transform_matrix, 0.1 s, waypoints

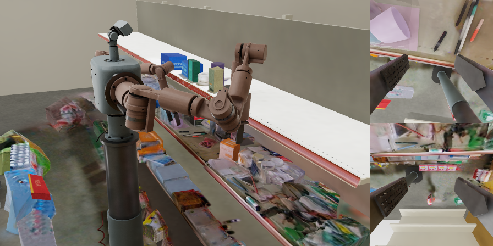R 336 -489 312, -2 0 -100, -1 -100 0, 82. L 412 360 80, 28 3 -96, 20 -98 3, 82. Camera -335 -1656 852, 35 87 -34, 93 -37 0
right matrix: 1.000 -0.007 -0.020 0.336 -0.007 -1.000 0.004 -0.489 -0.020 -0.004 -1.000 0.312; gripper: 0.082
left matrix: 0.940 0.199 0.278 0.412 0.200 -0.979 0.027 0.360 0.277 0.030 -0.960 0.080; gripper: 0.082

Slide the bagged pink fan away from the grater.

right matrix: 1.000 -0.008 -0.020 0.336 -0.008 -1.000 0.004 -0.489 -0.020 -0.004 -1.000 0.312
left matrix: 0.901 0.027 0.433 0.438 0.059 -0.996 -0.060 0.308 0.429 0.079 -0.900 0.085
